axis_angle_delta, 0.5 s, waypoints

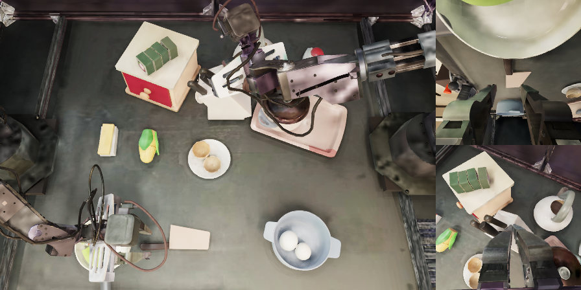R 128 -25 192, 64 39 -66, 52 -86 0, 0. L -205 140 59, -1 -68 -73, 100 -1 -1, 34. Camera -305 7 779, 40 -2 -92, -1 -100 1

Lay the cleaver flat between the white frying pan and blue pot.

done
